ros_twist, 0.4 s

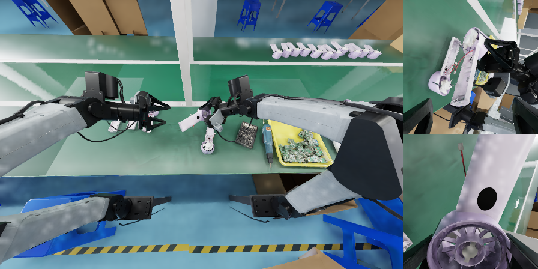R 379 -17 117, 23 77 -59, 34 51 79, 64. L 319 147 189, 27 -84 -47, 26 -41 88, 76. Camera 51 12 545, 46 -2 -89, -1 -100 2

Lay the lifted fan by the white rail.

right_twist: {linear: {x: 0.007, y: 0.038, z: 0.058}, angular: {x: 0.66, y: -0.28, z: 0.26}}
right_gripper: {position: 0.060}
left_twist: {linear: {x: -0.023, y: -0.051, z: 0.043}, angular: {x: -0.43, y: 0.14, z: 0.03}}
left_gripper: {position: 0.076}
